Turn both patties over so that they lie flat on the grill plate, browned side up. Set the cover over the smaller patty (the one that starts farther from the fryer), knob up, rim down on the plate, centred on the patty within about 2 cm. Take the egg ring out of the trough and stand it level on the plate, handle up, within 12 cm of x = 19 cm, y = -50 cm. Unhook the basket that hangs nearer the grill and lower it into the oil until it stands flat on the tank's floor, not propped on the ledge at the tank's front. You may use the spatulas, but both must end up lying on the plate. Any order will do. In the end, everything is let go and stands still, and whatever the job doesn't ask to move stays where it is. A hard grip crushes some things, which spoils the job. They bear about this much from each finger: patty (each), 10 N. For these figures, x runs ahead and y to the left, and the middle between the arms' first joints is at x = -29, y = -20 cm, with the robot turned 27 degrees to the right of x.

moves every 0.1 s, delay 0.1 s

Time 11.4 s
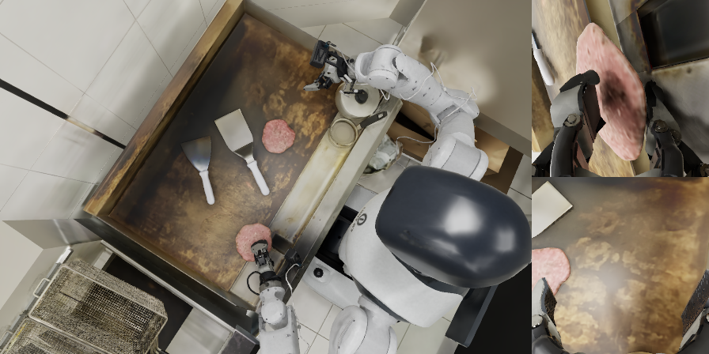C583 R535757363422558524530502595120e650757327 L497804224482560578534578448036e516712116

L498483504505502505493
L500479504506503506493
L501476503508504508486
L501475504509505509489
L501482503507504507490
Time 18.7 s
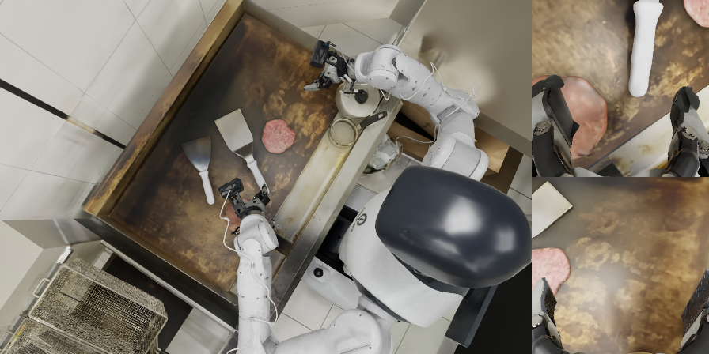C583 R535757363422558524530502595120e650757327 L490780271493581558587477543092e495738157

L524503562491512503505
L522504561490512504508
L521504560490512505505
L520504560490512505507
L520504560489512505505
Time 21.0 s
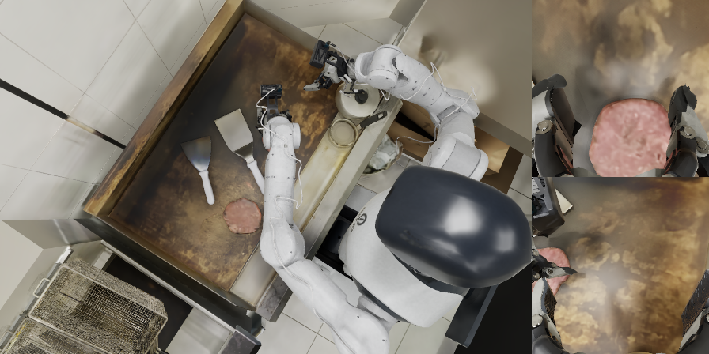C583 R535757363422558524530502595120e650757327 L509795342493581559600505505085e512732227

L500522498
L500512499
L502508500
L502504500
L502504499
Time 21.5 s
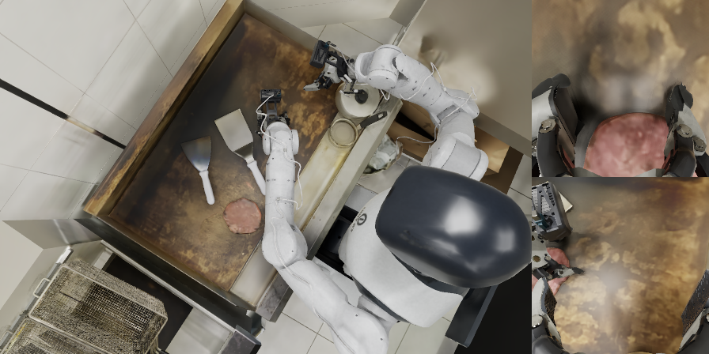C583 R535757363422558524530502595120e650757327 L508802343492578562600506505082e514736226

L502504498
L502504498
L502504498
L501504499
L501504499
L501504498
L501504498
L501504498
L501504498
L501504498
L501504498
L501503497
L502502496
L503501493
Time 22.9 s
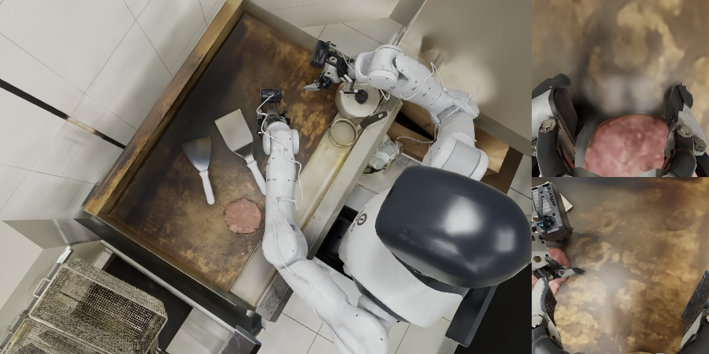C583 R535757363422558524530502595120e650757327 L508802343492578562600506505082e514737225

L503499490
L504500486
L506500483
L507500477
L508500471
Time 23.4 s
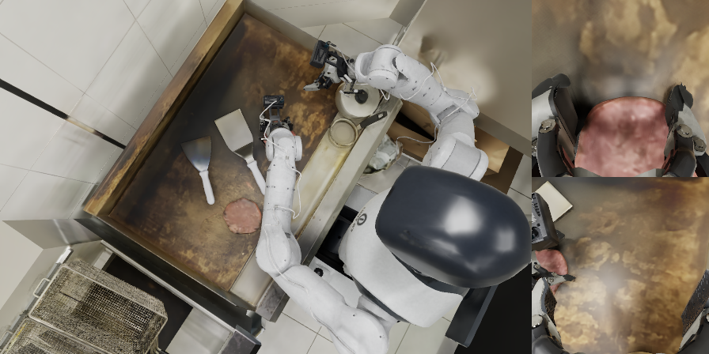C583 R535757363422558524530502595120e650757327 L511802336492578562600505506082e509739219

L508500469
L509500468
L509500468
L509500468
L508500468
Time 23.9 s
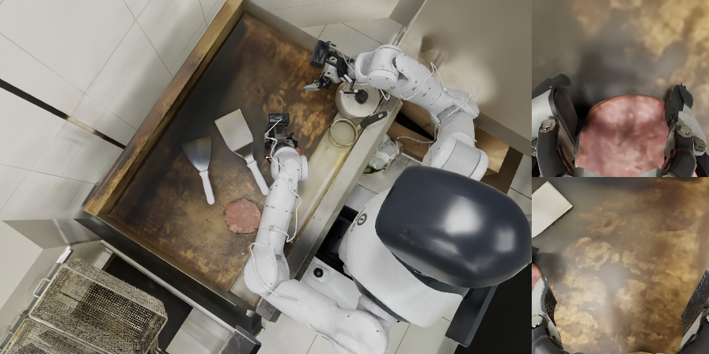C583 R535757363422558524530502595120e650757327 L514802320492578562600505506082e501742206

L508500468
L509500468e494508471
L509500467e496508471
L509500468
L508500468
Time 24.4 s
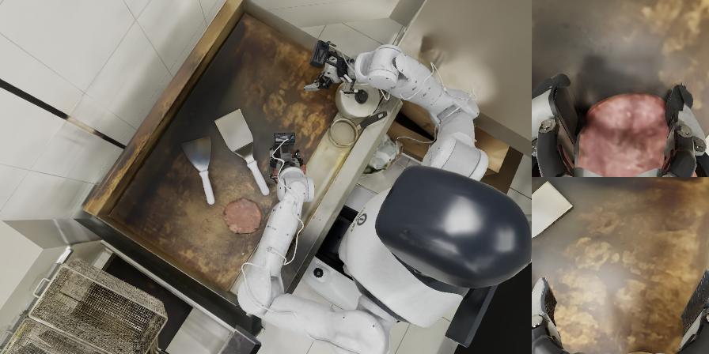C583 R535757363422558524530502595120e650757327 L519801305492578562600506505082e497744192

L506500476
L505501483
L502500492
L500500497
hold
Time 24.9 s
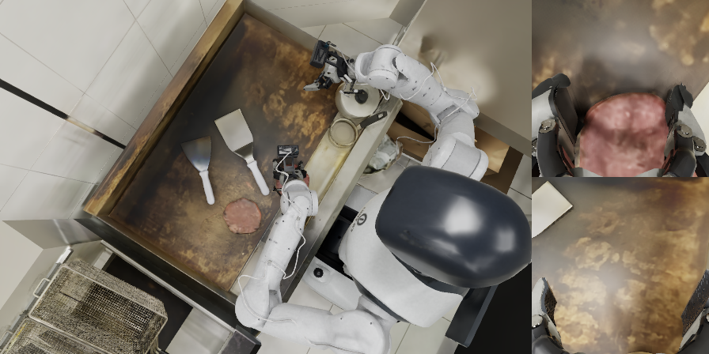C583 R535757363422558524530502595120e650757327 L521801296493578562600505505082e495744184

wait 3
L499495499500501502500
L499490499500503503500
L503482487502513515489
L506476474503521526489
L512481463502526530480
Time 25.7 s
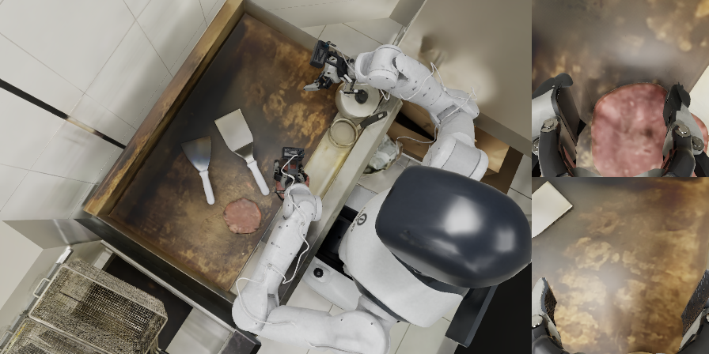C583 R535757363422558524530502595120e650757327 L521797292488576564598521493075e493740182

L512485460502528532486
L513496456501529533480
L514502455501529533486e496483470
L512512457500525529482e500492471
L511519460500522526488
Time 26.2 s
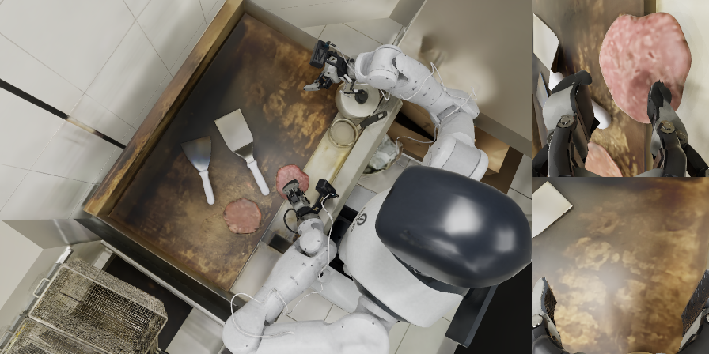C583 R535757363422558524530502595120e650757327 L527793272481563576554571455046e488728170

L507525479500513514493
L502528496499504503500
L498518511
L498509516
L497501519
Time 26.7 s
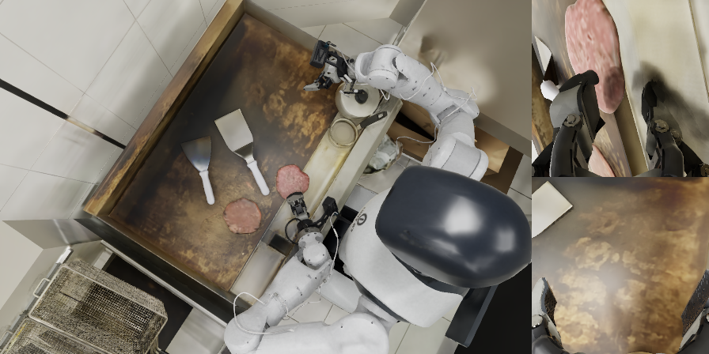C583 R535757363422558524530502595120e650757327 L528803267482560578534579448037e488730169

L496499519
L498498515
L498498511
L500495507501501501500
L500492505502501502500
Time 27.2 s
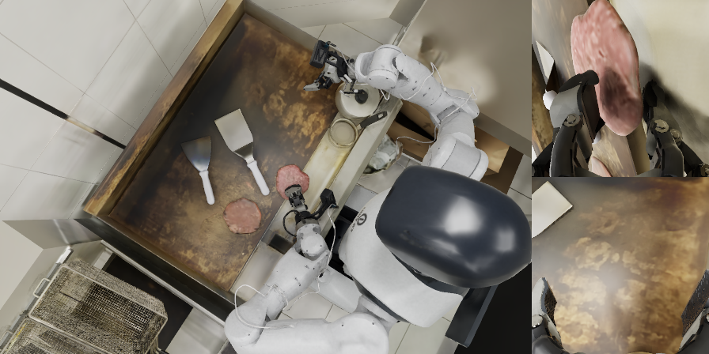C583 R535757363422558524530502595120e650757327 L527804272482559578534579448037e488731172

L501484505505502504492e500500495
L502479504507503505492e500500493
L501478502508503506486
L501477503509504508489
L501482502507503507490
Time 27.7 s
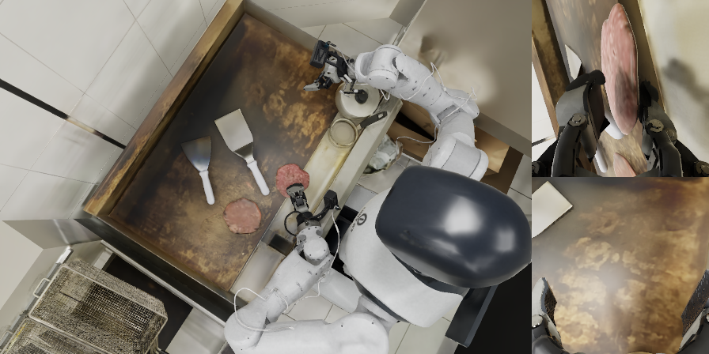C583 R535757363422558524530502595120e650757327 L527795274481549585524586456025e488730171

L501487502505502504495
L501493501503501502488
L500497501501500501489
L500498501500500500494
L501498502
